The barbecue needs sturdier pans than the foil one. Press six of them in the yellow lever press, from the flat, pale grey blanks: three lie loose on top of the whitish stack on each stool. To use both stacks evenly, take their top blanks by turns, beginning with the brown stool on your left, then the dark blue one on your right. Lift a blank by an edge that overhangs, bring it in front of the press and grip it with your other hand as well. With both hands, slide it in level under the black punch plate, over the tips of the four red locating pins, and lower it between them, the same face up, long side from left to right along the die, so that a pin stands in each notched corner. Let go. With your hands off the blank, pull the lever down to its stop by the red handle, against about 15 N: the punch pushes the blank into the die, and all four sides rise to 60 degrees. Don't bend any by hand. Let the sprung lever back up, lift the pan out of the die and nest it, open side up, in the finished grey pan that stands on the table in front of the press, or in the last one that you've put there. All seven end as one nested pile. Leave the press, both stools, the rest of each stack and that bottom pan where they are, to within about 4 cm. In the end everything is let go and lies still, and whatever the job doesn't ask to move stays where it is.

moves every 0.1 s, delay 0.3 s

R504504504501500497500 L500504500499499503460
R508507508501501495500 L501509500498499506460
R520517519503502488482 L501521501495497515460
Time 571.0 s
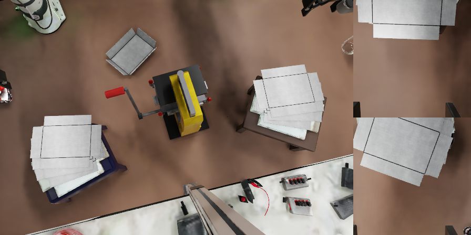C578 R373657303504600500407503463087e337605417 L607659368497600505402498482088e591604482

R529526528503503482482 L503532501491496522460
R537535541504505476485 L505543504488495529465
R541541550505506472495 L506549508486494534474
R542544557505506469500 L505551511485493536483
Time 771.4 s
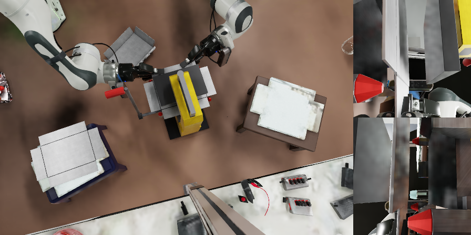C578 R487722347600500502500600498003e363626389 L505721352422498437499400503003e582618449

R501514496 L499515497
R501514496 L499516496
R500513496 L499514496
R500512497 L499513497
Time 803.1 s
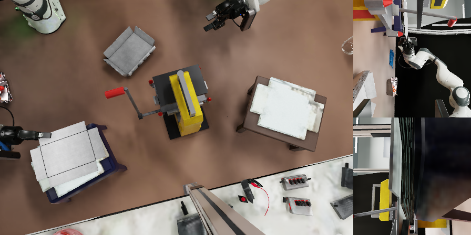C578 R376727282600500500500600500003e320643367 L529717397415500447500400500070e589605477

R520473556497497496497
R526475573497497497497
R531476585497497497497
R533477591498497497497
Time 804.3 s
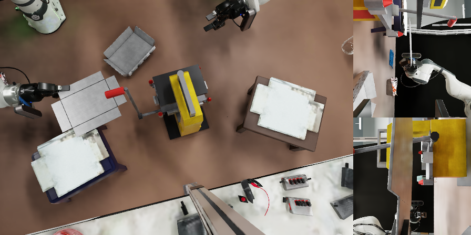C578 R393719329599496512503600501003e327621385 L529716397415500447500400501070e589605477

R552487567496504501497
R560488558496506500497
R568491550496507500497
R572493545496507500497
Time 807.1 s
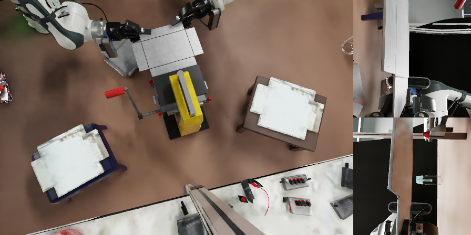C578 R473717389600497496503600497003e356611410 L494716395418499443501400500024e577606474

L499502499
hold
hold
hold
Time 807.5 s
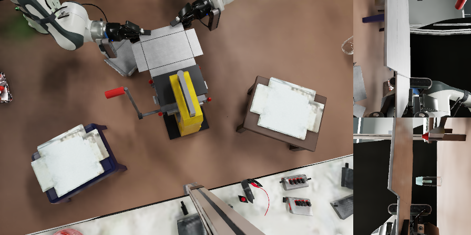C578 R472717388600497495502600497003e356611409 L494717395418500442499400501024e577607473

hold
hold
L500499501500500500476
L500499500500500500476
L500499500500500500479
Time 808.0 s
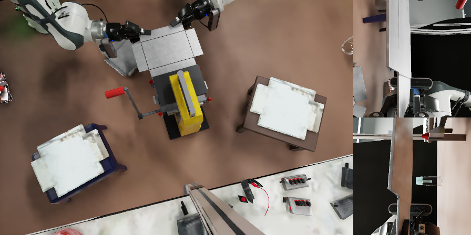C578 R472717388600497495503600498003e356611409 L494717395418500442499400502024e577607472

L499499500500500500489
hold
hold
R501500496 L501500496
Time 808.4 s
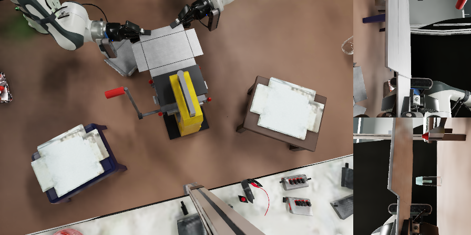C578 R472717388600497495503600497003e356611409 L494717395418500442499400502003e577607472

R503501491 L502501491
R507501478 L506501478
R512501466 L511501466
R517502452 L516502452
R521504442 L520504442
R522507438 L521507438
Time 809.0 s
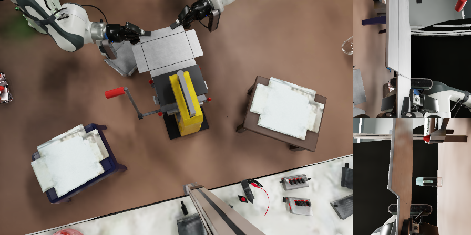C578 R473717387600497496503600497003e356612409 L494717393419500442499400502003e577607472

R522509437 L521509437
R521512441503500501497 L519512440503501501497
R520514444503500501497 L518514444503502501497
R517515452503500502497 L516515452503502501497
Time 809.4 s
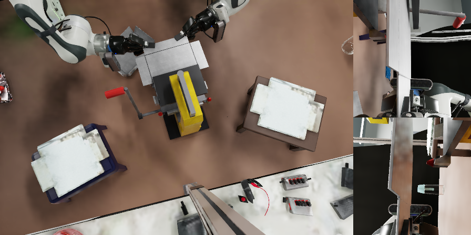C578 R478716370600496496504600495003e357615401 L499715377419499441498400504003e579609466

R516516458503500502497 L514516458502502501497
R512514469503500502497 L511514469502502501497
R510513478503500502497 L508513477502502501497
R507511487503500501497 L505510487503503501497
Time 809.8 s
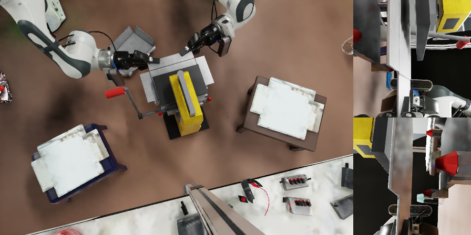C578 R482717356600496495504600495003e359620394 L504717363419499441498400504003e581613458

R505508494503500501497 L503508494502503501497
R504506498503499501497 L502506498502503501497
R504505499503499501497 L502504500502503501497
R504504500503499501497 L501504500502503501497
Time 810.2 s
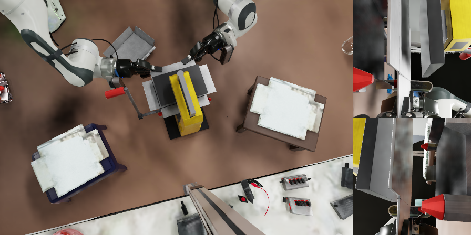C578 R485719348600496495504600495003e360624389 L506719355420499440498400504003e581616452

R503504500503499501497 L501504501502503501497
R503504501 L501504501502502501497
R503503501 L501503501
R502502501 L501502501
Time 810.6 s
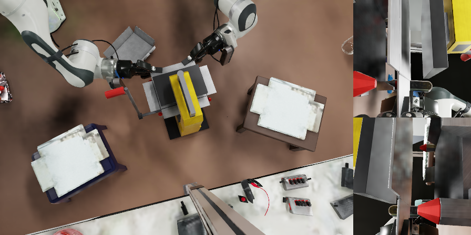C578 R485720347600496495504600496003e361625389 L507719354419499441499400503003e582617451

R502501501
hold
hold
hold
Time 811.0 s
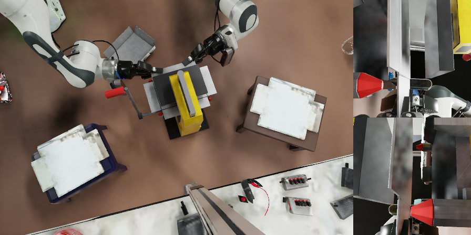C578 R485721347600497495503600498003e361625388 L507721354419500442499400501003e582617451

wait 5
R500503501 L499502501
R500506502 L499506501
R500511501 L499510501
R500513501 L499513500
R500514500 L499513500
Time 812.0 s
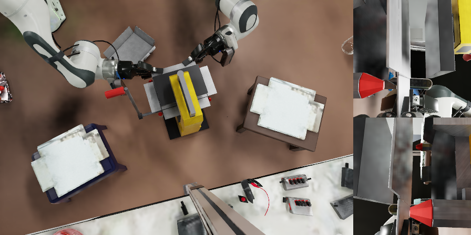C578 R485721347600497495503600498003e362625388 L507721354419500442499400501003e582617450

R500512499 L499511498
R500511499 L499510498
R501510498 L499510498
R501511499 L500511498
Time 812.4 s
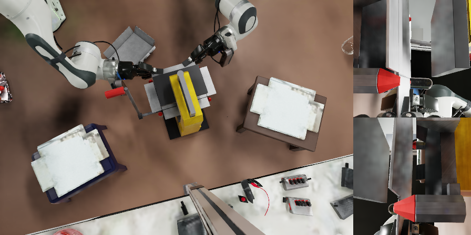C578 R485724348600498496502600499003e362627387 L507724355419500442500400500003e582619448

R501511499 L500510499
R501509500 L500508499
R501507500 L500506500
R501505500 L500506500
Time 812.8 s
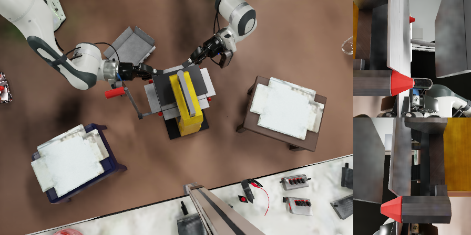C578 R485726348600499496501600499003e363628386 L507726355419500442500400500003e582620446

R501505500 L500506500
R501505500 L500506500
R501505500 L500506500
R501505500 L500506500
R501505500 L500506500
R501504500498501499538 L500504500499501498539
R501502500498501499538 L500503500499501498539
R500502500498501499536 L500503499499500498536
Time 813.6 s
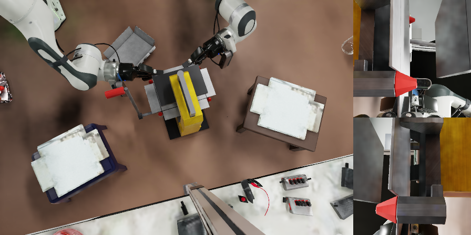C578 R485727348600498496502600499003e363628386 L507726355419499442501400501003e582621446

R496504498499502499527 L502501498499499499527
R489506497500502500519 L502501501499499499519
R484506498500503500510 L503500505499499499510
R474505504 L502499516
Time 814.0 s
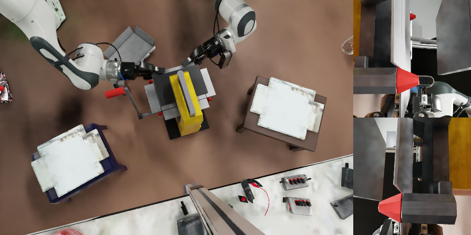C578 R488726349600498497502600497027e364629386 L506727355418499443500400501028e582621445

R463504510 L502499526500499498500
R450494510504502501510 L507494532502501495500
R439483507507502503510 L513487534503504491500
R432464496514501505507 L523476528506509484500
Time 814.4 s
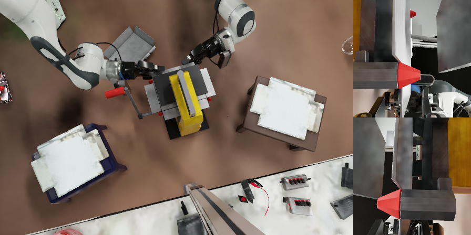C578 R487726350600498497502600497042e363628387 L505728357417499444500400501042e582621446

R427449488520501507500 L532468521510513478500
R425437481525500509500 L541462511513515473500
R424435478527500511500 L546458504514515471500
R427435477528500513500 L546463494517516471481
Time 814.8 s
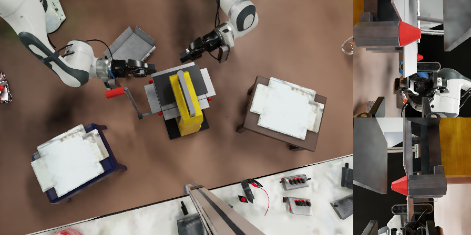C578 R476723350600499498501600505052e358623391 L505728365413508452492400498042e582617452

R431437476527501513500 L543471486519516472482
R444440472523502511500 L539484476522516474485
R457443467519503509500 L536494467524515475494
R475448459513503506500 L531501461526516478500
